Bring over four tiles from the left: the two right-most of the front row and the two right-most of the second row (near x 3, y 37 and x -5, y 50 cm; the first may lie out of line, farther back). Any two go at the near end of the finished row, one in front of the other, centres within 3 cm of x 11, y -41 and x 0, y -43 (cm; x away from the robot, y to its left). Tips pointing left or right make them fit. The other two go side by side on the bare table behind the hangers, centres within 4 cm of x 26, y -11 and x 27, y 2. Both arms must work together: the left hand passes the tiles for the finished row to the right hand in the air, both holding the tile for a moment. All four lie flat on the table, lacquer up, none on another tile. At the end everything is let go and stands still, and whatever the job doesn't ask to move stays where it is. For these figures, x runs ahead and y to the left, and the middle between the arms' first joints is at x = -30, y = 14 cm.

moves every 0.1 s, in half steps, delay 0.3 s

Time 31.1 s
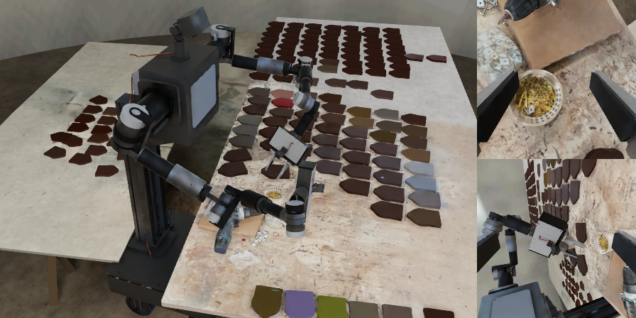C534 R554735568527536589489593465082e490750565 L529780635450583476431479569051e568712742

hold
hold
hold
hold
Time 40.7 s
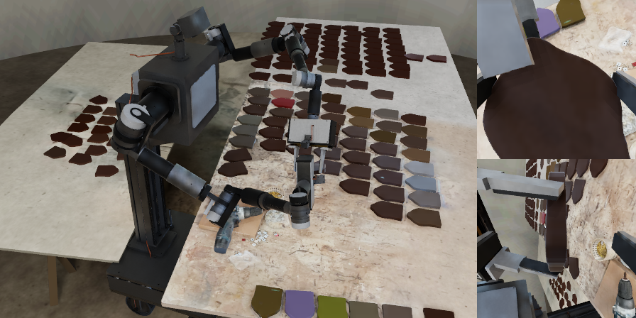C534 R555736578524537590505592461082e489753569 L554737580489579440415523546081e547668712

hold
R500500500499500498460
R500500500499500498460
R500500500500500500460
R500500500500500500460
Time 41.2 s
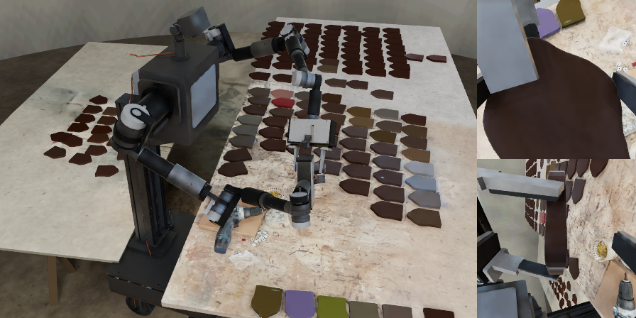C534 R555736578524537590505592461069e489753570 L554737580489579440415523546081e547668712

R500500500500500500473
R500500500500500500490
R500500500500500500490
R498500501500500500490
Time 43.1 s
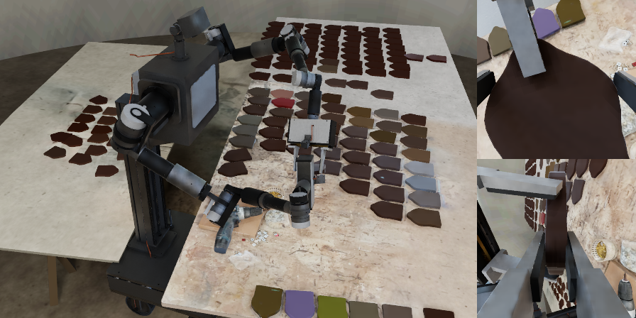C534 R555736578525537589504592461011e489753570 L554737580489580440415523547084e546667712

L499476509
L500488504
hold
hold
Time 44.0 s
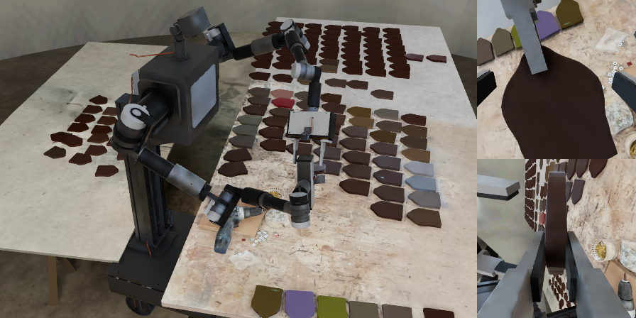C534 R555737578525537589505592460011e488754568 L553731583489580441415524547084e546664715

R354684303497506514490e366564365
R318676300497506514490e344552363
R296648314496506512490e336532375
R302610350498506512490e349514400
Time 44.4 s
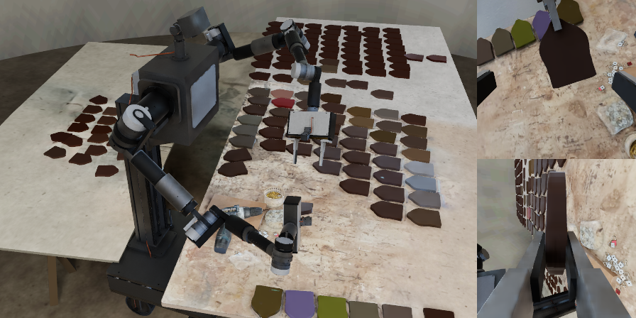C534 R540765550523540588499591459011e473764551 L553731583489580441415524547084e546664715

R337570388498506510490e377500427
R395536429497504508490e423494454
R457512474e469496482
R492502497
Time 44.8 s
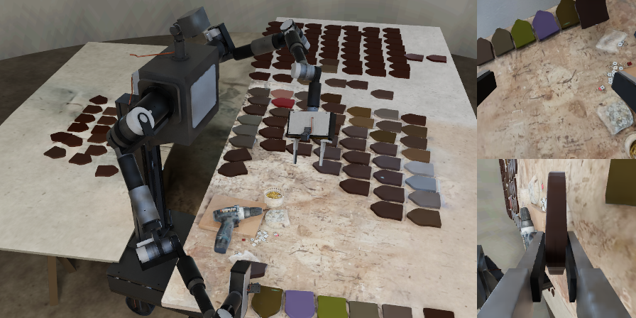C534 R500793515524544587491590457011e443770528 L553731583489580441415524547084e546664715

hold
hold
hold
L502508510e508504508
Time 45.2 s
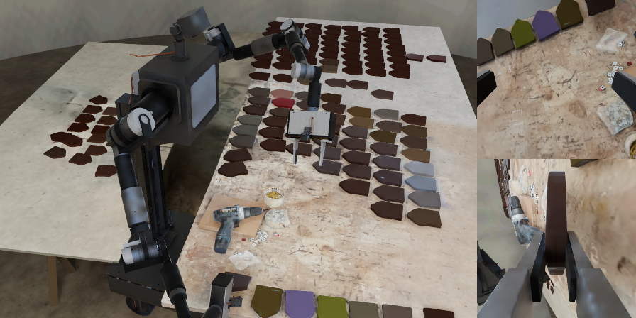C534 R491795508524545586489589457011e434769522 L553731583489580441415524547084e547664715

L503532538506506504500e528518525
L505564576510516509500e554542547
L504590609511522511500e574568575
L499610645514528514500e588594602
L492616670512534514500e583616622
L486624696508538514500e575638651
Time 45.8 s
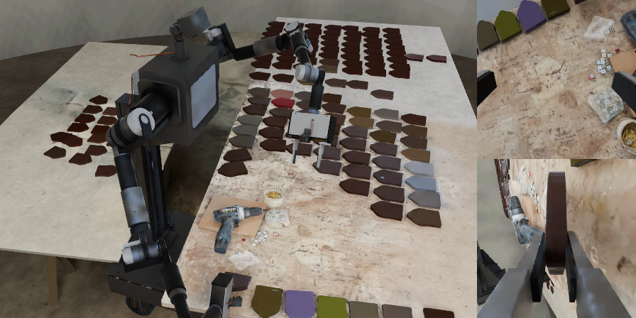C534 R491795508524545586489589457011e434769522 L553741594482582446418518555084e554670723

L481626716505538511500e556652672
L476624731503538507500e527656686
L465616740502536506500e496650694
L462608743502534499500e465634698
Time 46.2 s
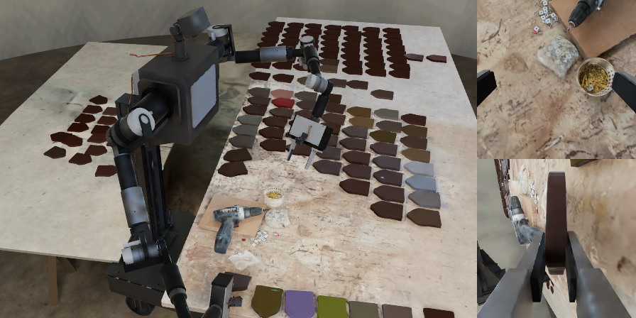C534 R491795508524545586489589457011e434769522 L551766633462584461436506576084e570695751

L458596740502532495500e439612694
L456580728504528494500e421586680
L453564712507524491500e413558661
L455548685509522490500e414534637
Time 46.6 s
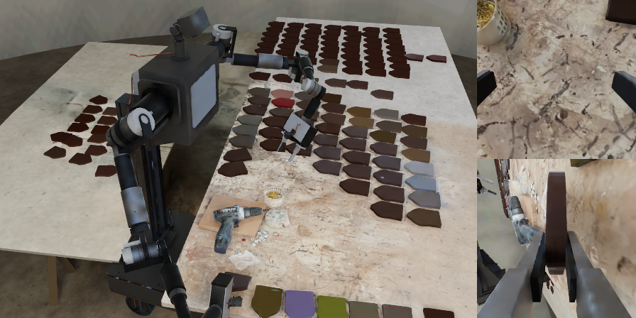C534 R491795508524545586489589457011e434769522 L544790684453585475460505592084e568723790

L459532653510518492500e423516607
L470520610508512494500e441504576
L481508564505506496500e463500546
L493502525e484500519
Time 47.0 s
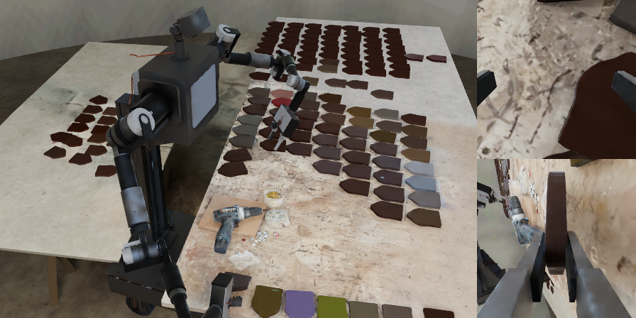C534 R491795508524545586489589457011e434769522 L534802726456589488479502598084e552735820

L498502505
hold
hold
hold
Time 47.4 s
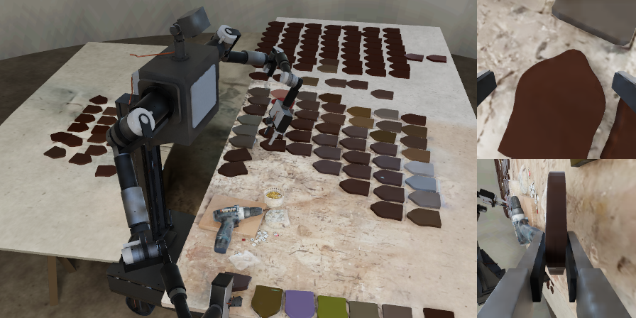C534 R491795508524545586489589457011e434769522 L531804738458590493483500598084e545736830

R500504500 L492508501
R500506500 L483518501
R500506500 L479520502
R500506500 L479520502
R500506500 L484518502e482526503
R499508498 L491522499
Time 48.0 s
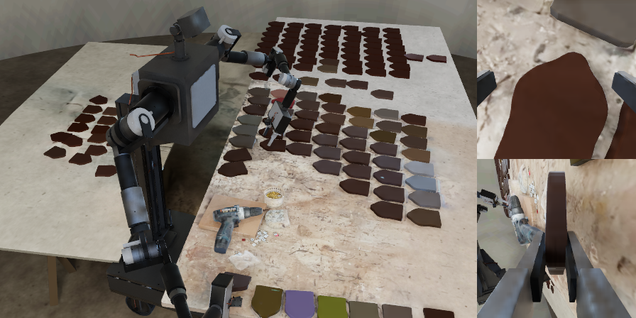C534 R491796508523545586489590457011e434769522 L529806738458591493483500599084e544737830

R500510500 L496526500
R500510500 L498524501
R500510500 L500516500
R500514500 L500512500e487520501
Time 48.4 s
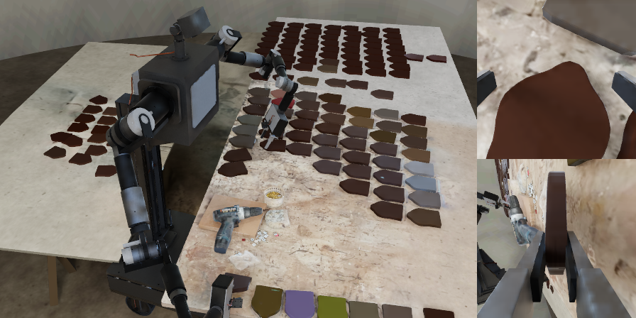C534 R491797509523544587489590457011e434769522 L527810738458591493483500598084e541740831

R498514501 L512506502e487518501
R498514501 L520502502
R500512500 L523502503
R500506500500500500540 L512502502500498500466
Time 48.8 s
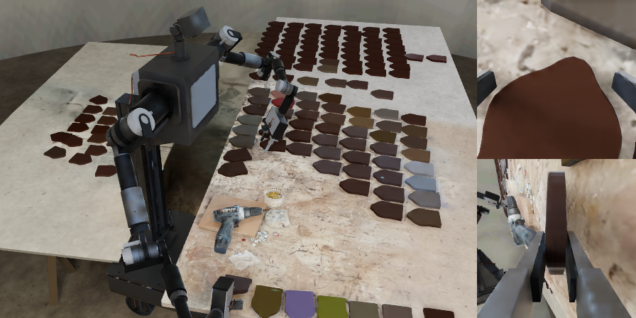C534 R491800509523544587489590457011e434770523 L527814739458590493483500599084e540743830

R500500500500500500540 L503500501500498500466
R499500498500500500540 L501500497500500500472
R499500498500500500532 L501498497500500500472
R500500500500500500517 L502500499500500500472
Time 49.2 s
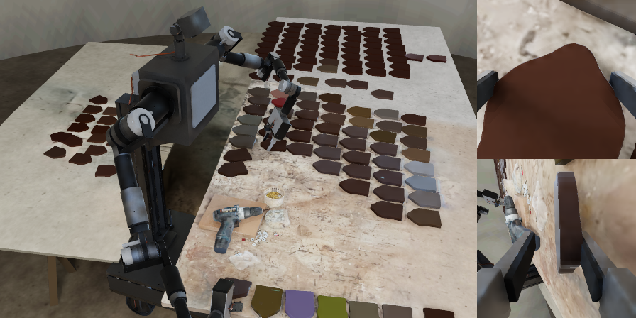C534 R491802509523544587489590457040e434770523 L530814739458590493483500599079e540743830

hold
hold
hold
hold
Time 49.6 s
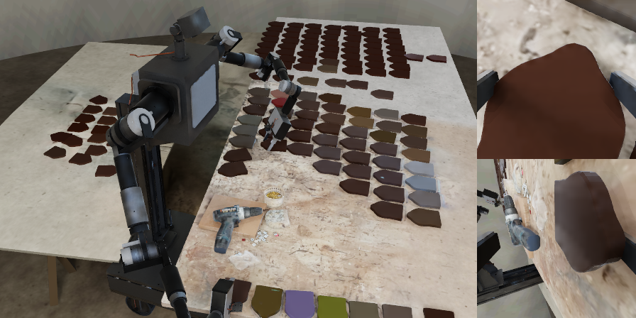C534 R491802509523544587489590457082e433769522 L530814739458590493482500598079e540743830

R497500488 L500494500
R495500476 L500490500
R493498473 L500488500e492512501
R494498474 L500488500e491514499
R496498484 L497494499
R499488492499502498463 L504488500
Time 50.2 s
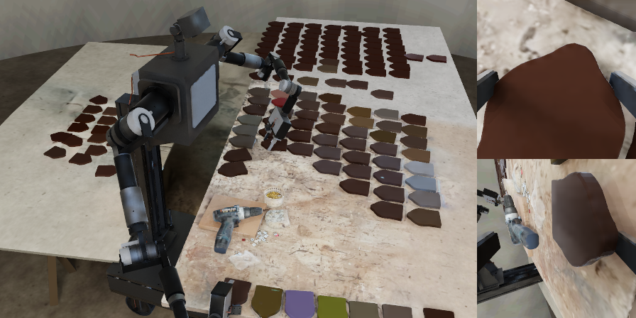C534 R490802506523544587489590458082e433767520 L530813739458590493482499598078e540743830

R498478494500500500463 L511478500
R498474494500500500488 L513474501
R500474494 L513476501e497504499
R500474494 L513476501e497508499
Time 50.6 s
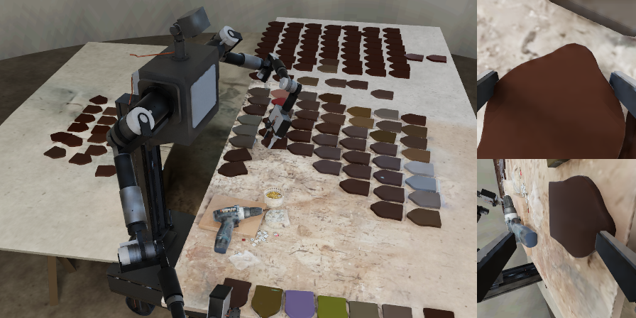C534 R489801503523544586489590457053e433765517 L531810739458590493483499598078e539744830

R500474494 L511474500
R498474496 L512474502
R498482496 L509484501
R501494497 L504494500
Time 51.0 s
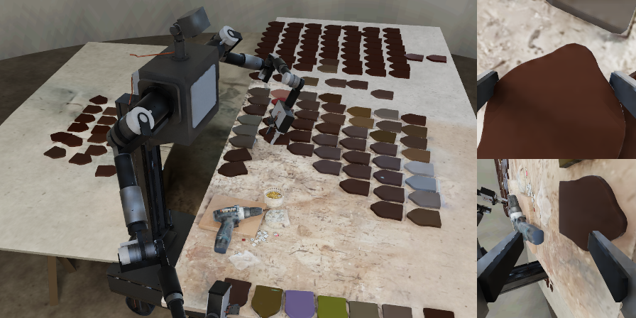C534 R489795502523545586489590457046e434764517 L533805740458590493483499599078e540744829

hold
hold
hold
L504500490499498498490e503502497
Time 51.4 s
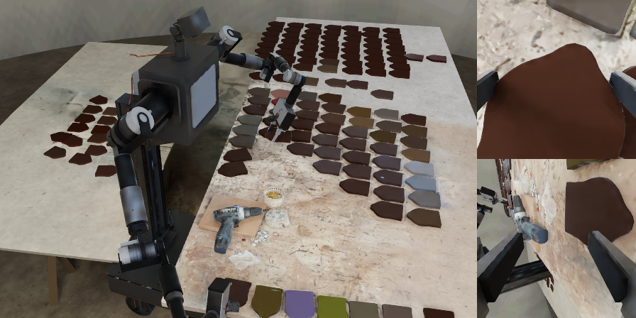C534 R489792501524545586489589457046e434763516 L535802740458590493483500599078e541744829

L514500466497490499490e512506482
L527500435496482500490e524510464
L541498401494476500490e538512441
L551492371492470501490e548510422
L558484342491464504490e557508403
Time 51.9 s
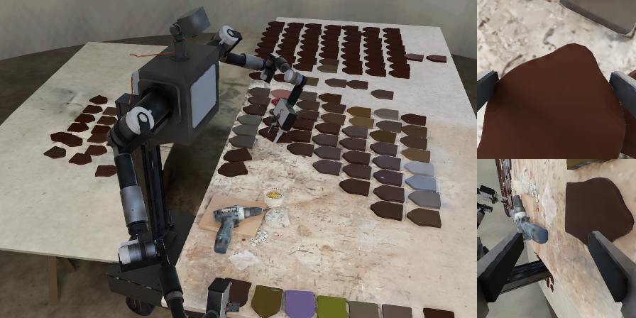C534 R489792501524545586489590457046e434763516 L537802735459590490477501597078e543744826

L562476321491458504490e559500387
L562464304491456504490e560490372
L557452291490456506490e558478357
L551442287490454508490e549466352
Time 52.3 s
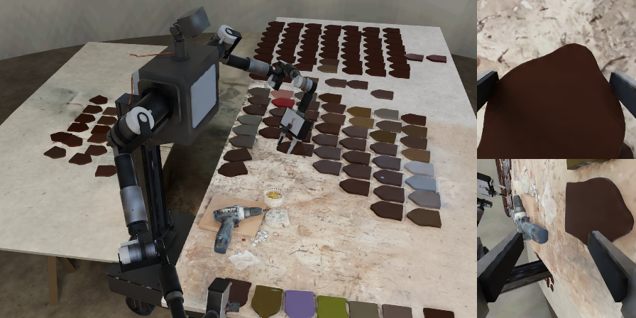C534 R489792501524545586489590457046e434763516 L549800705462589474452505588078e553746809

L541428275490456508490e542452340
L531418275489456511490e531442338
L522414290489456511490e515434347
L504410295489460509490e500428348
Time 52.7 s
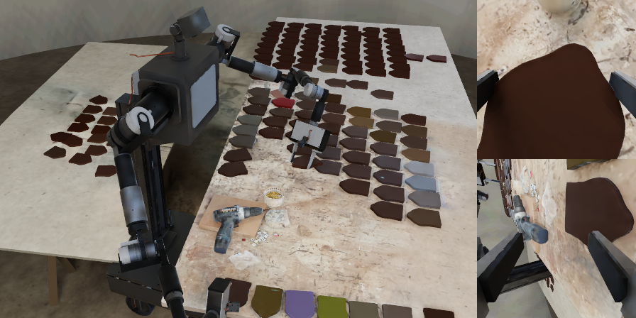C534 R489792501524545586489590457046e434763516 L561789660470584455424507564078e564741780

L494406308489464509490e488424356
L484410325489468509490e477426367
L480414346490470506490e469430383
L474418364490474506490e464434398
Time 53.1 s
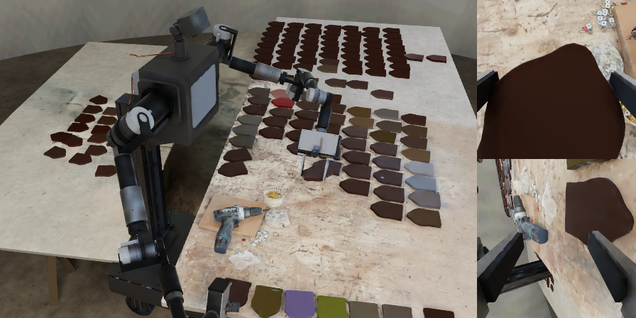C534 R489792501524545586489590457046e434763516 L565771615480577440406503535078e567727748

L471428387489480505490e463444416
L474440411491484504490e467456436
L478456436493488503490e472468453
L488476466496494502490e486482476
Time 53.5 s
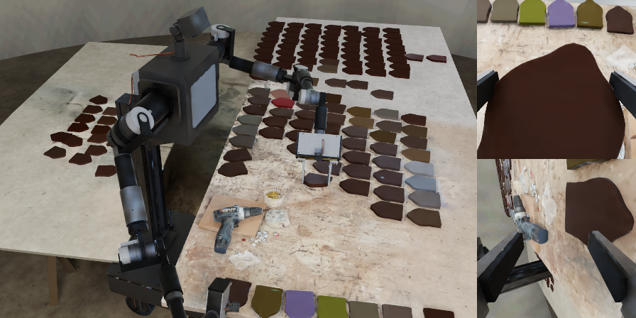C534 R489792501524545586489590457046e434763516 L562753583490571430401499513078e561713724

L495492487e494494492
L497498497
hold
hold
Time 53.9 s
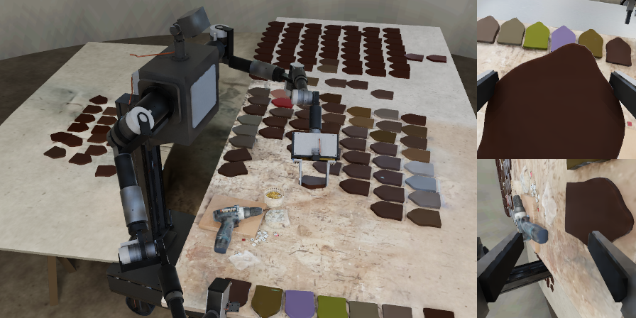C534 R489792501524545586489590457046e434763516 L558745572494568427400498506078e556707715

hold
R509498501e503500501
R534494503496504500500e510500502
R564484508488508498500e516504508
R594472518484508498500e527504513
R621458532485510495500e534502514
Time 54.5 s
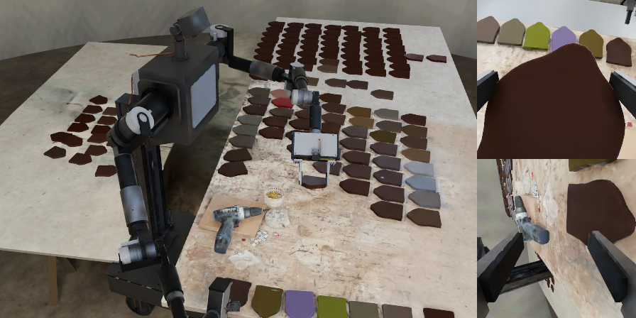C534 R490791501525545586489589457046e435763516 L558745572494568427400498506078e556707715

R638440551488510492500e539502516
R642422578492508490500e540502518
R640406603497506488500e540500518
R627396629504502488500e541500520
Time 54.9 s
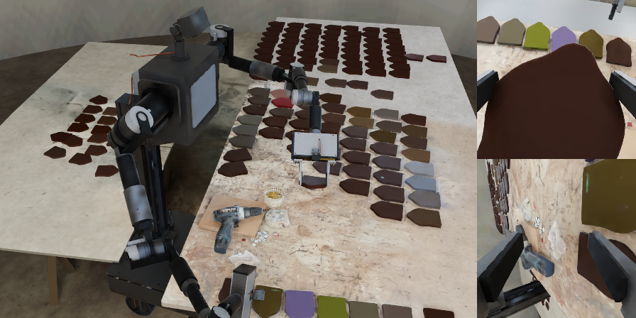C534 R512784505533552579487585449046e440763519 L558745572494568427400498506078e556707715

R606392647509498490500e538498519
R578398654512494493500e535496516
R552412647516490496500e529496514
R530424630514490498500e526494511
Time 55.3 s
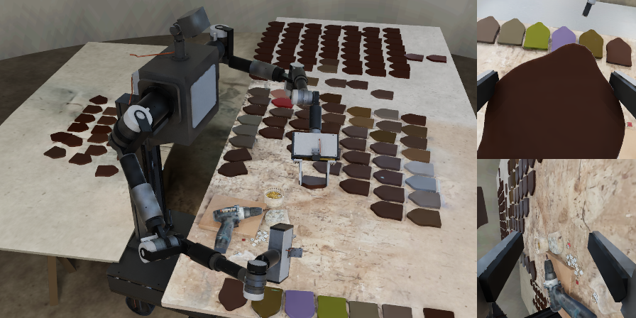C534 R541763529541549577491586450046e448763522 L558745572494568427400498506078e556707715

R515444600511492500500e518496508
R505468560507494501500e510496504
R500490522e505498502
R502500504
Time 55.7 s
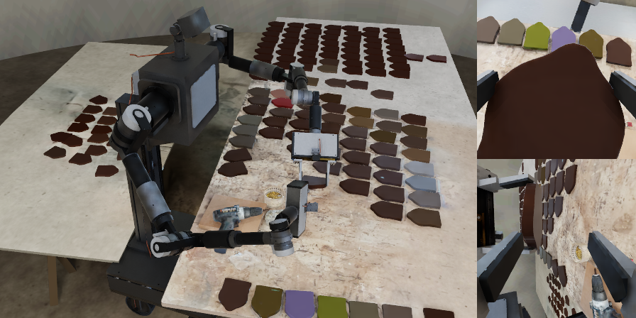C534 R551744558537539584497591460046e454762525 L558745572494568427400498506078e556707715

hold
hold
hold
R506506515e503506507
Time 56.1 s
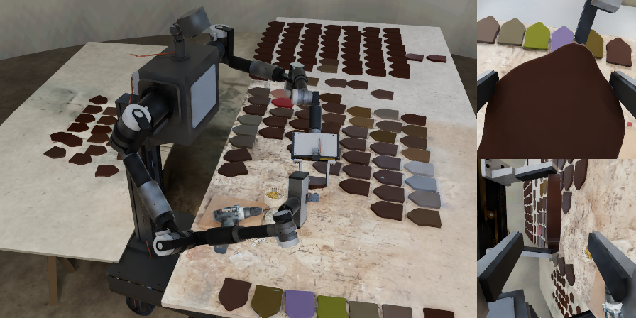C534 R552742563536537586497592462046e456762526 L558745572494568427400498506078e556707715

R518516543e508514518
R518518549e509516522
R509512527e505508513
R502502506
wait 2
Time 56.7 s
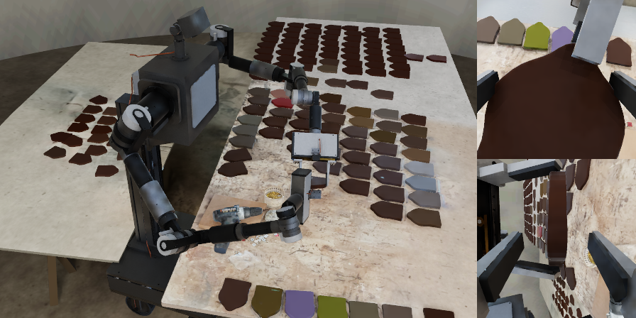C534 R555744570535537586497592462046e457764528 L558745572494568427400498506078e556707715

hold
R500500500500500500460
R500500500500500500460
R500500500500500500479
R500500500500500500490
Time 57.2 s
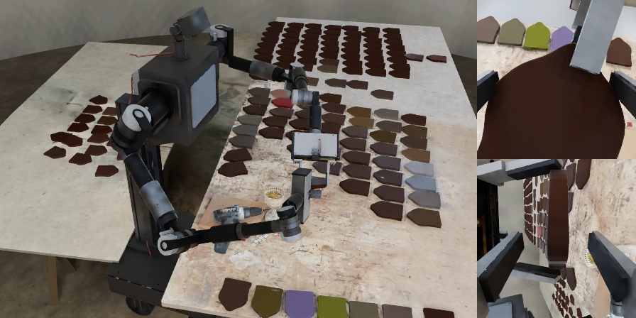C534 R555744571535537586497592462034e457764529 L558745572494568427400498506078e556707715

R500500500499500498490
R500500500500500500490
hold
hold
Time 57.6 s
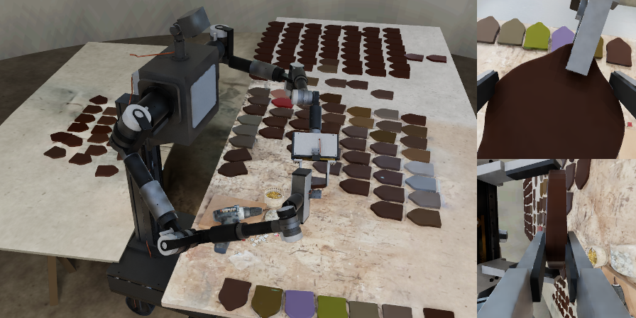C534 R555744571535537586497592462011e457764529 L558745572494568427400498506078e556707715

hold
hold
L502500499500500500514
L500500500500500500506
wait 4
